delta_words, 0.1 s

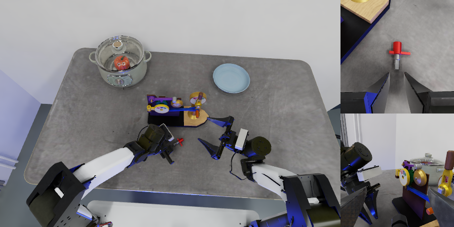R 138 633 260, -90 -7 43, 44 0 90, 87. L 10 779 247, 52 79 33, 54 -1 -84, 20. Camera 820, 1 89 46, 100 -1 0

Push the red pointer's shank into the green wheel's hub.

R right 0 tipaway 0 open 1 L right 1 tipaway 0 close 1
